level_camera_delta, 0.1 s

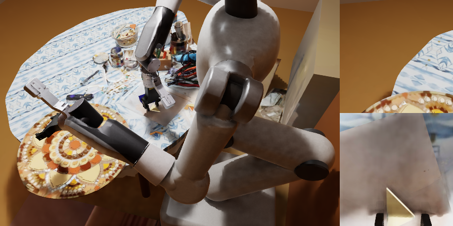R -79 898 789, 1 100 0, -81 1 -59, 40. L -420 741 555, -74 60 31, 39 1 92, 69. Camera 924, 0 77 64, 100 0 0

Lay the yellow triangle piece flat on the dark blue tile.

R501506500500500500501
